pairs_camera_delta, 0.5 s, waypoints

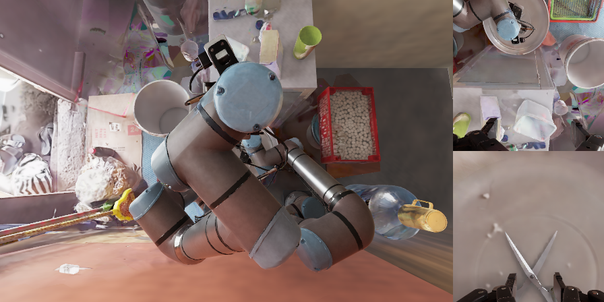R 108 -1 1172, 0 14 99, -92 -38 6, 47. L 24 -159 520, 0 -33 94, -100 -1 -1, 88. Camera 1396, 0 -14 -99

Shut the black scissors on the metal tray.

R: position x=+3 y=+5 z=+6 rotation rx=+0.0 ry=+0.1 rz=+1.1 grip=-9 | L: grip=+1
